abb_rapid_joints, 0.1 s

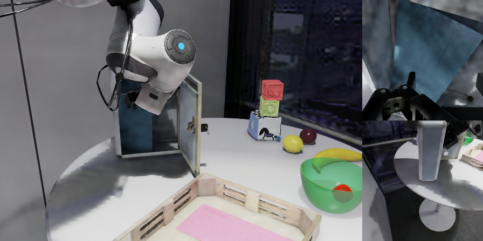R joints -23 35 46 -109 56 151 59, 650 319 164, 20 79 -59, 98 -15 14, 81. Camera 209 -503 473, 52 77 -37, 83 -56 0
MoveAbsJ [-23.3,35.1,46.1,-109.3,56.2,150.8,59.2], vmax, fine, tool0;
g_MoveTo 81.4;

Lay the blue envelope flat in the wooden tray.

MoveAbsJ [-22.6,36.1,46.0,-108.3,55.9,151.1,59.4], vmax, fine, tool0;
g_MoveTo 81.6;
